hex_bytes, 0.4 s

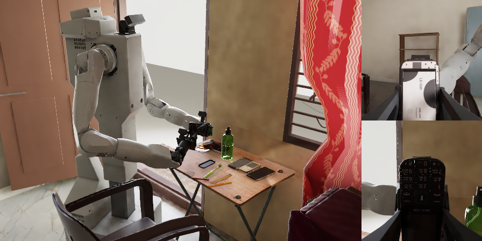R 65 704 1718, 44 -36 82, 88 1 -47, 45. L 72 682 1732, -44 -36 -82, -88 0 47, 45. Camera 889, 0 34 94, 100 0 0

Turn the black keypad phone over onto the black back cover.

8017FE7FF80080080099D80680E7DC8137FE7E24FB
